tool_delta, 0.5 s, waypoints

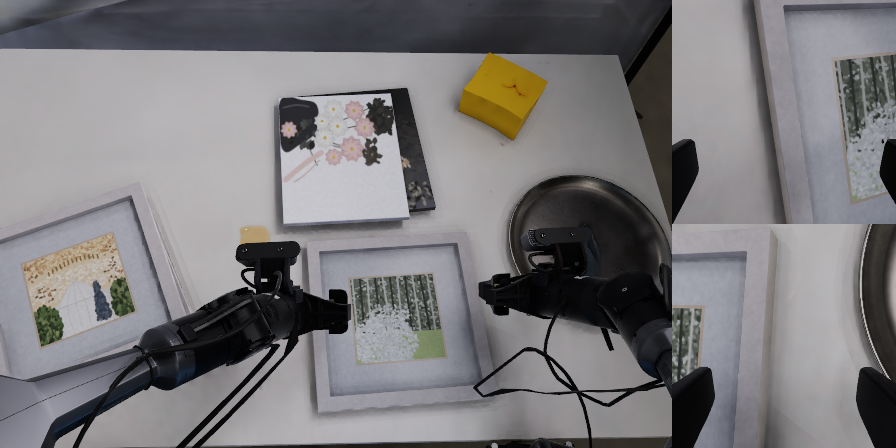R 287 785 265, -28 88 38, 96 24 14, 80. L -15 771 230, 28 89 35, 96 -27 -7, 100. Camera 860, 4 91 42, 100 -4 0

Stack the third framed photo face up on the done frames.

R482468503508502495499 L490524515501500496500
